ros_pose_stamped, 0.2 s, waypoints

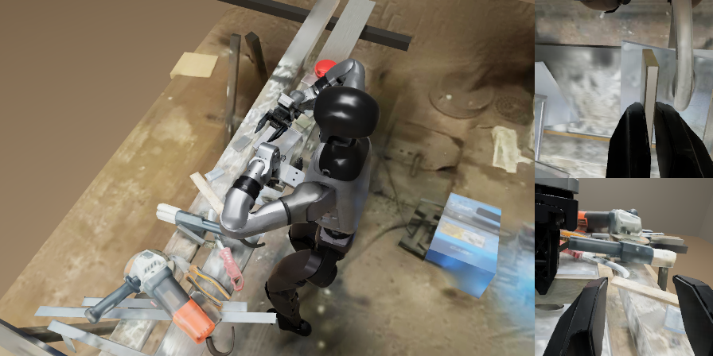R 219 -54 120, 19 98 6, 96 -20 18, 39. L 147 49 58, -1 -16 -99, 0 99 -16, 6. Camera -124 682 1101, 23 -51 -83, -91 -41 0
right_pose: {position: {x: 0.2191, y: -0.0536, z: 0.1198}, orientation: {x: -0.488, y: -0.480, z: -0.601, w: 0.412}}
right_gripper: {position: 0.0391}
left_pose: {position: {x: 0.1470, y: 0.0495, z: 0.0581}, orientation: {x: 0.000, y: -0.997, z: 0.078, w: 0.003}}
left_gripper: {position: 0.0060}

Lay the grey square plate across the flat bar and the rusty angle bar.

right_pose: {position: {x: 0.2085, y: -0.0587, z: 0.1265}, orientation: {x: -0.513, y: -0.392, z: -0.605, w: 0.465}}
right_gripper: {position: 0.0338}
left_pose: {position: {x: 0.1451, y: 0.0518, z: 0.0508}, orientation: {x: 0.001, y: -1.000, z: 0.030, w: 0.007}}
left_gripper: {position: 0.0000}
